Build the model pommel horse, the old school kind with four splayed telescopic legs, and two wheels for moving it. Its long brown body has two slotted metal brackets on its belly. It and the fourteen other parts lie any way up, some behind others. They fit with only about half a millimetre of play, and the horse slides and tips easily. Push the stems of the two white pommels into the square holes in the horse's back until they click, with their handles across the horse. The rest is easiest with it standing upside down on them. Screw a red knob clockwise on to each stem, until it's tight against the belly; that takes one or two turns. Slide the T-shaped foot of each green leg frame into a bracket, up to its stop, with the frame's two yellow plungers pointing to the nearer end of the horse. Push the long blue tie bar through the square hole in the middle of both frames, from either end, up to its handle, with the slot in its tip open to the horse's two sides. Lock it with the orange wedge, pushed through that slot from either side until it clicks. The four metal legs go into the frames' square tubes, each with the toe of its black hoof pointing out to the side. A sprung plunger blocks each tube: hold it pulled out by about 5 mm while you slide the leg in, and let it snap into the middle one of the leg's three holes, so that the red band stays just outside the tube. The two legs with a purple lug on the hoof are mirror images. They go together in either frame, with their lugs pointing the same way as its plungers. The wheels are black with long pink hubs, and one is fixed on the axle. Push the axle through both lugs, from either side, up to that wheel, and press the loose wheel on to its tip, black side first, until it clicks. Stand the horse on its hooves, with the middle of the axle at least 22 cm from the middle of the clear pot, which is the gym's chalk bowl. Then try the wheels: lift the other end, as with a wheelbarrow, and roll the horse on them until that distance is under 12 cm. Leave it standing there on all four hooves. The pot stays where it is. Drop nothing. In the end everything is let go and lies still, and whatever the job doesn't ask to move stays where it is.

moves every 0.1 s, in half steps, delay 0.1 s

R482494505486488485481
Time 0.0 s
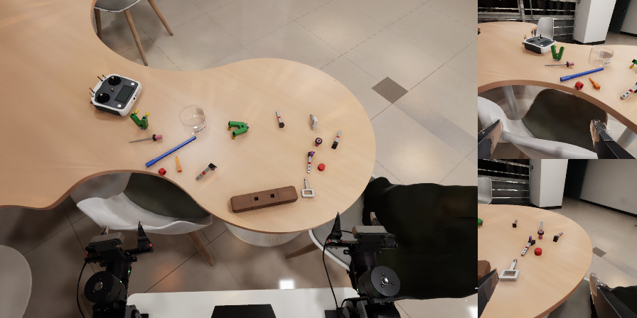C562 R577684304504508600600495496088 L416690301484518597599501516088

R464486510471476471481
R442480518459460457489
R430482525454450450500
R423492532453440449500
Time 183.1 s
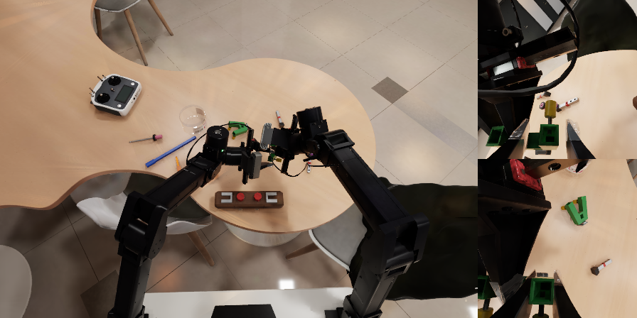C562 R524683360450576542525466591016 L526685349598520505489572431036

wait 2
L462498499492496504500
L426492495488494507500
L405496486467482521500
L413504475449472536500
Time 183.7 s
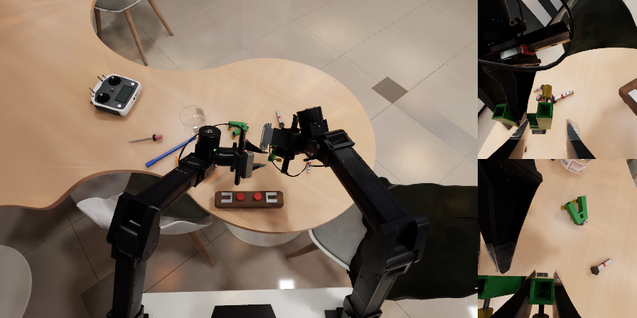C562 R524683360451576542525466591016 L515685349596526508489564424036

R517504461481488499490 L417532444435468545500
R535506420462474499490 L409554424427468550500
R545520381443466509490 L408566408429468548500
R544530361433464520490 L413570400432472546500
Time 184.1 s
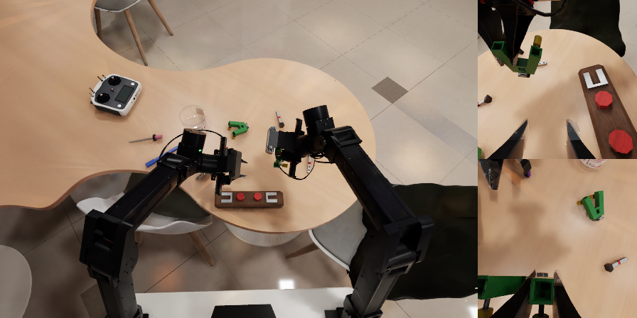C562 R531684350447582522515484598016 L499691337583555508493525403036

R532546372435472531490 L447566418450480534500
R520558393441480537490 L475560437464486524500
R492542434461488529490 L505548467483492515500
R467516463479494520490 L525538485493496507500
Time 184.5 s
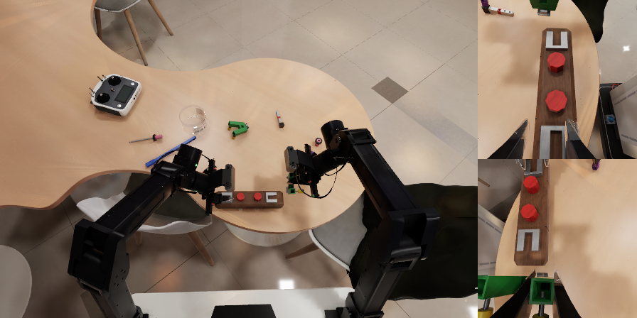C562 R536694331433573486503521598016 L494702325572570500500500400036

R466496482492496512490 L519522496
R482496490494500508490 L506514499
R495496494495502504490 L497504501
R495496494495502504490 L498504499
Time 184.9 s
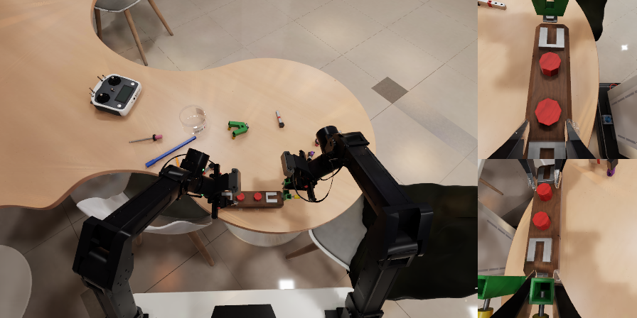C562 R533694330431571484500522598016 L496704325572570500500500400036

R495496494495500504490 L498504499
R495496494495500504490 L498504499
R496498495 L498504499
R498498496
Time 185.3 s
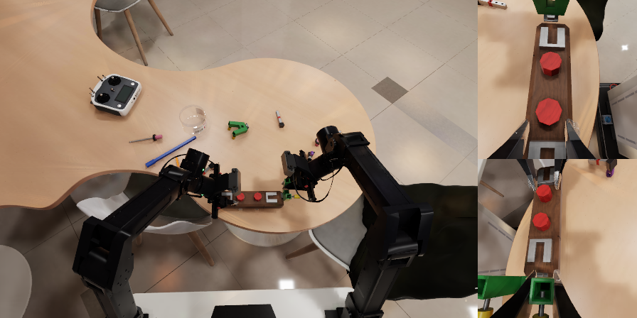C562 R532694330430570484500523597016 L496704325572570500501499400036

hold
hold
hold
hold
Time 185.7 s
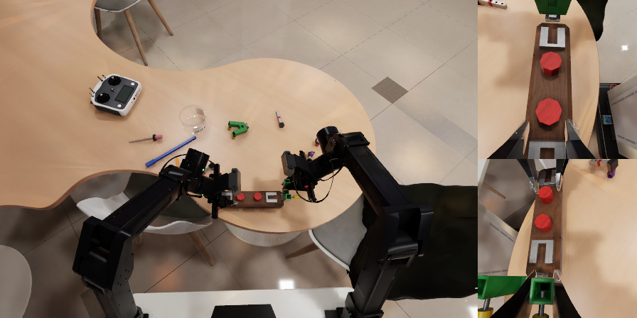C562 R532694329430569483500524597016 L496704325572570500501499400036

hold
L498502499500500500536
L498502499500500500536
L501498498500500500523
L503494499499500497505
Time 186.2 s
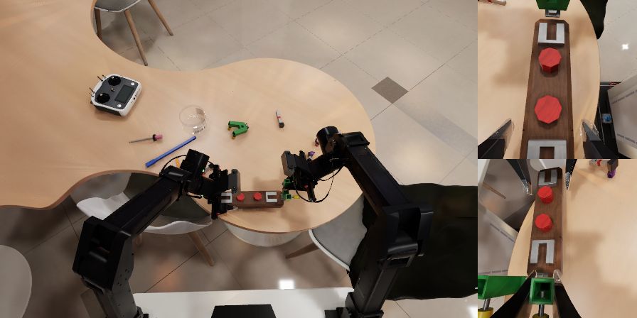C562 R532694329430569483500524597016 L496705325571571500501499400071

L502496501
L503496499
L503494499
L503496499
L502496501
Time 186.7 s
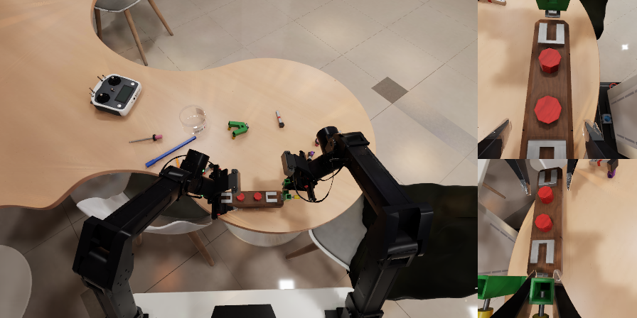C562 R532694329430569483500524597016 L496705325571570500501499400071

hold
hold
hold
L514512500
L527526499
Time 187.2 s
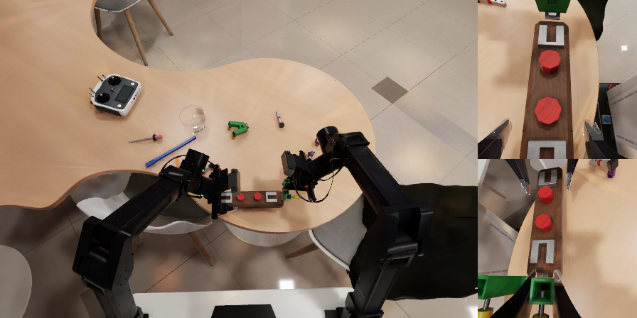C562 R532694329430569483500524597016 L497705325572570500501499400071

L533532498
L526532498
L516524501
L512522501
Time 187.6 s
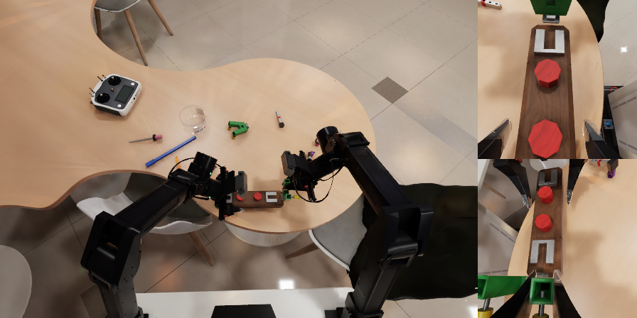C562 R532694329430569483500524597016 L502709325573569500501499400071

L504516501
L500512500
L497510501
L497510501
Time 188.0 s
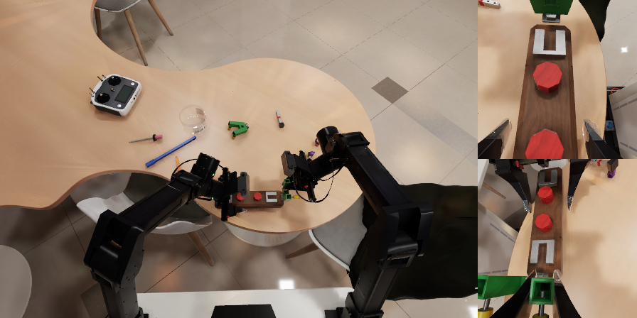C562 R532694329430569483500524597016 L503710325573569500501499400071

L497510501
L498506499
L498504499
hold
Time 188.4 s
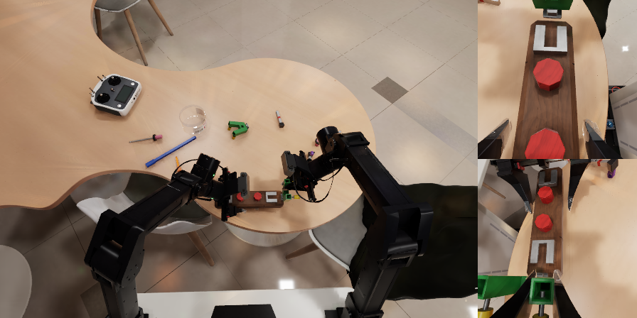C562 R532694329430569483500524597016 L503711325572570500501499400071

hold
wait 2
L500500500502500501469
L500500500502500501469
L502500501500500500481
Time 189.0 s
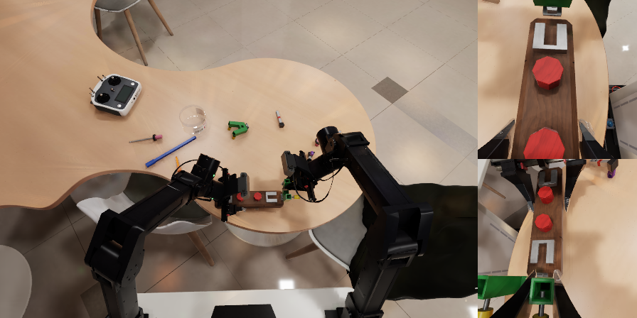C562 R532694329430569483500524597016 L503711325571570500501499400052

L502498501500500500490
L502498501500500500489
L500498500500500500489
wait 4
R497502501502498501490
R494502501
R490504500
R487506501
R487508501
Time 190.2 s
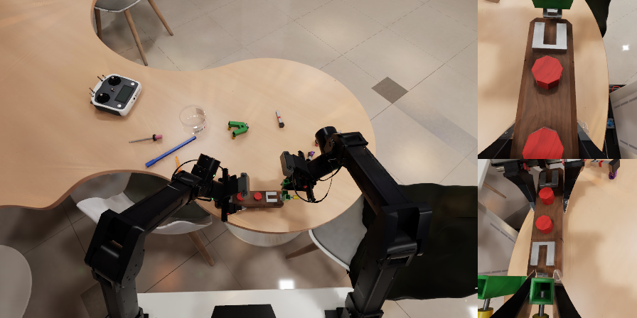C562 R531694329430569483499524597016 L503711325571570500501499400052

R490508500
R493506500
R493504500
R493502500
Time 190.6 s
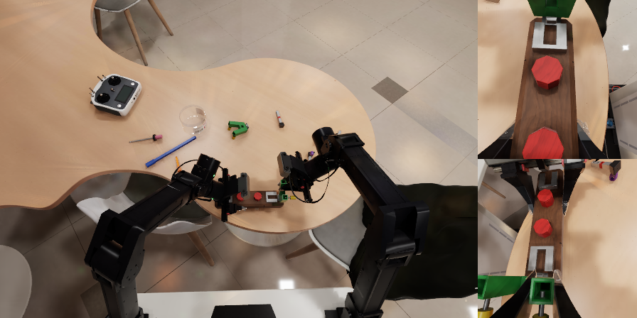C562 R529695329429569483499523597016 L503711325571570500501499400052

R494502501
R494502501
R494502501
R492502502
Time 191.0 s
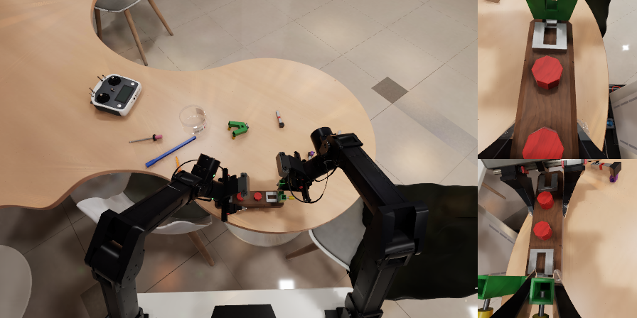C562 R528695329429569483499523597016 L503711325571570500501499400052

R490502500
R493502500
hold
hold
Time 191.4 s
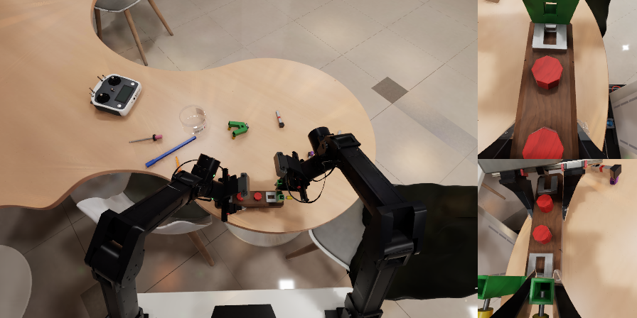C562 R527695329429569483499523597016 L503711325571570500501499400052

hold
R496502499
R490500500
R486500500
R481500499499500502490
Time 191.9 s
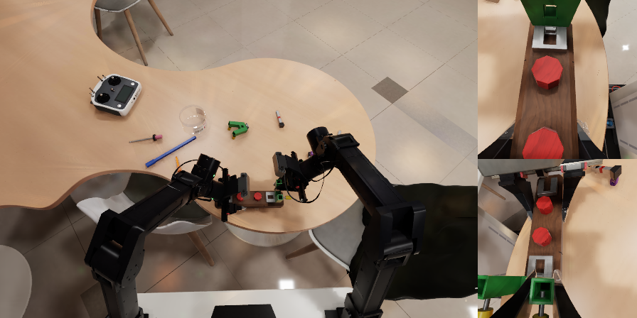C562 R526695329429569483499523597016 L503711325571570500501499400052

R481500499
R481500499
R486500500
R487500501
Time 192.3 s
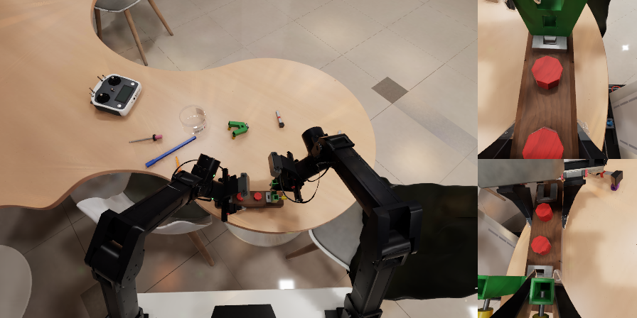C562 R522695329429568482498524597016 L503711324571570500501499400052

R493500500
R496500499
hold
hold
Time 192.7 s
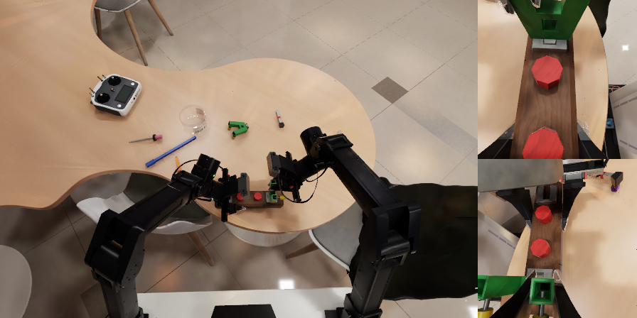C562 R522695329429568482499524597016 L503711325571570500501499400052

R496500499
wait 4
L502500501500500500514
L502500501500500500514
L502500501500500500511
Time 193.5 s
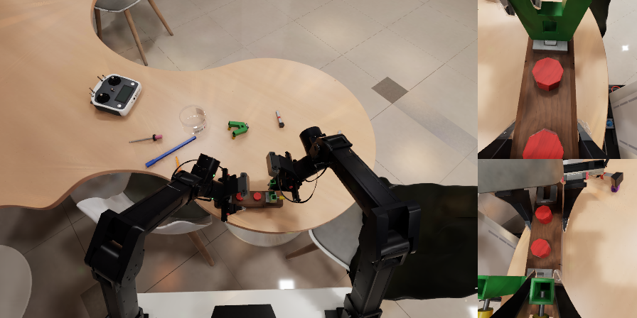C562 R521695329429568482499524597016 L503711325571570500501499400059

R506500502
R508500503 L498504499
R506500502
R504500501
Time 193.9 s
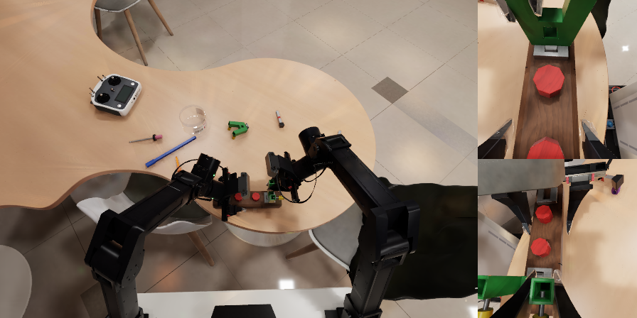C562 R521695329428568482498524597016 L503711325571570500501499400065

R504500501 L478482500
R506502502 L456462501
R504502501 L444444501
L448440498
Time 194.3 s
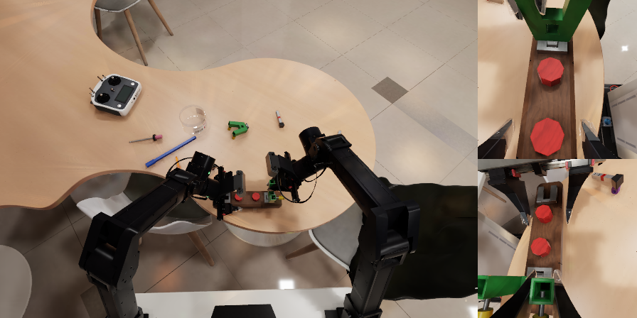C562 R521695329429568482498524597016 L498707325571570501502498400065

L475432522504494498500
L500420550509486497500
L511456597514474490500
L510504628512466486500
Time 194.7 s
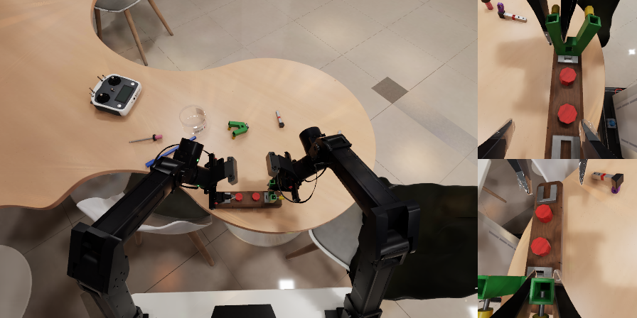C562 R521695329429568482499524597016 L496692334574567510509505401065

L502542649510462482500
L497544653511460481500
L493534655517460475500
L487534654518460474500
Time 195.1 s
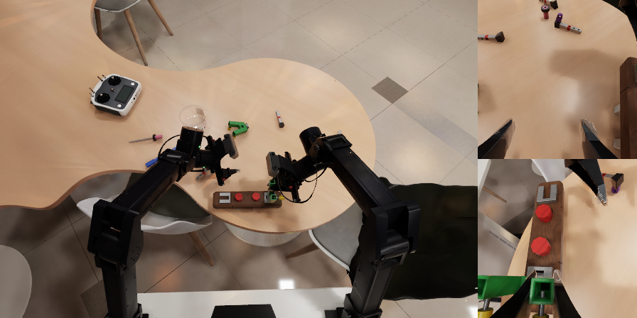C562 R521695329429568482499524597016 L496701361577556531533507406065

L479534641517462471500
L473530625516464470500
L475518594515472474500
L478510572512478479500
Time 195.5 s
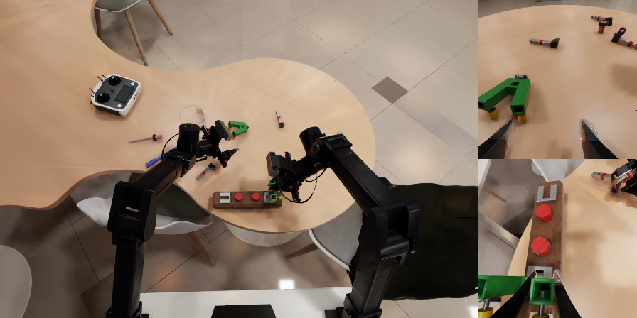C562 R521695329429568482499524597016 L492710383576540551553507415065

L488498543509488487500
L493494522506492495500
L496492509
L494494508
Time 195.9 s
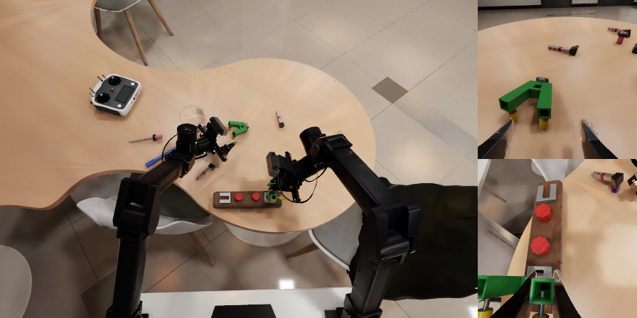C562 R522695329429568482499524597016 L491710388576534555557506418065

L495496507
L495496507
L497498505
hold
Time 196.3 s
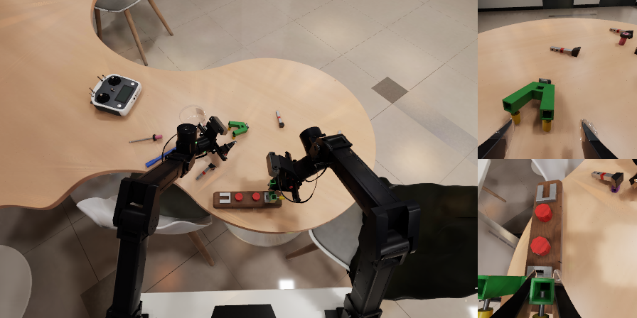C562 R522695329429568482499524597016 L491709388575534556558507419065

hold
hold
hold
L500500500500500500469
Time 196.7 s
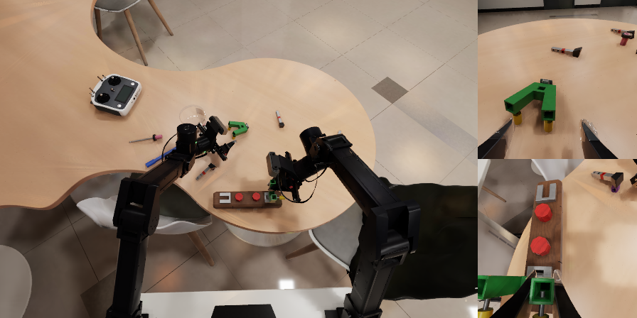C562 R522695329429568482499524597016 L491709389575534557558507419065

L500500500500500500468
L500500500500500500480
hold
hold
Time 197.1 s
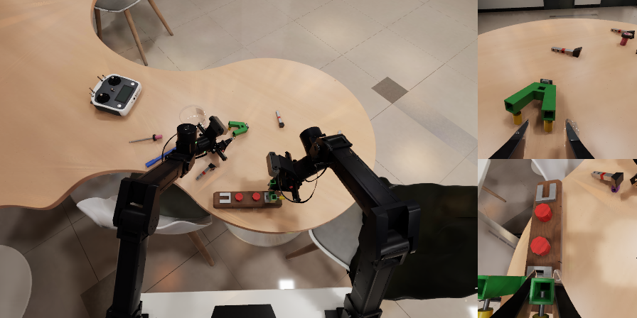C562 R522695329429568482499524597016 L491709389575534557558507419034

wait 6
L512506511
L525512520
L533520523
L532522517
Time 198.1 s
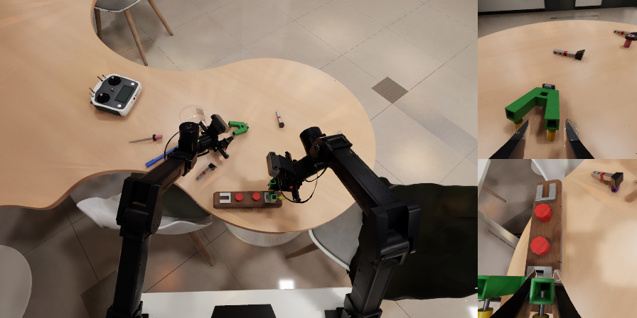C562 R522695329429568482499524597016 L494710392575533557558508419034

L525518517
L520514516497502501500
L515514513
L512514508
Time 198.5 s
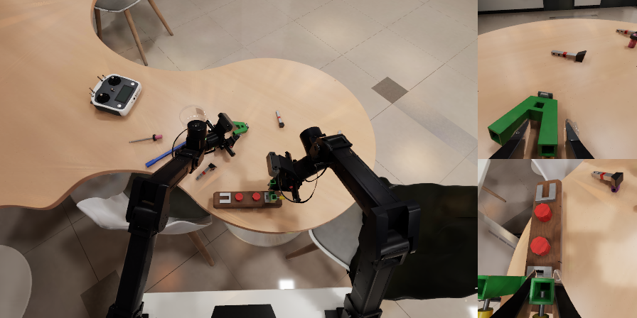C562 R522695329429568482499524597016 L498713395575533557558508419034

L509510501
L506504499
hold
hold
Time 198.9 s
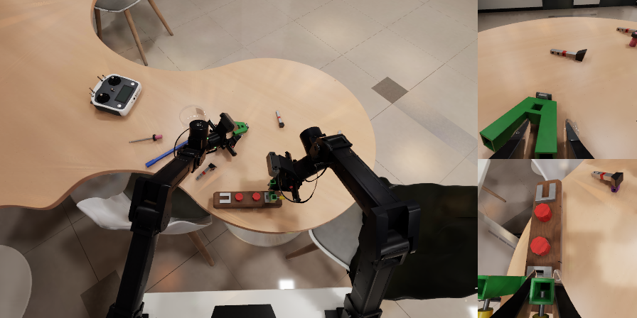C562 R522695329429568482499524597016 L499714395576534556557507418034

hold
L500502500500500500473
L500502500500500500473
L500502500500500500485
L500502500500500500492
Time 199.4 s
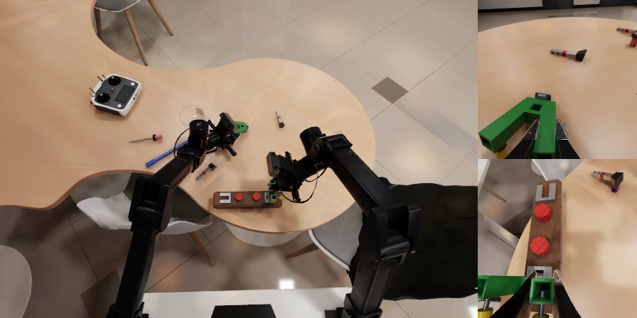C562 R522695329429568482499524597016 L499713395576534556557507418016

L500504500500500500492
L500502500500500500492
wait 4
L495468489
L490436479
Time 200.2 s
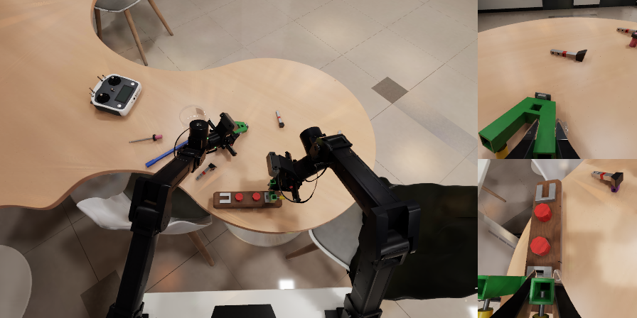C562 R522695329429568482499524597016 L499713395576534556557507418016

L496420449495498518490
L503412427492496536490
L505438392486502556490
L497470370481506567490
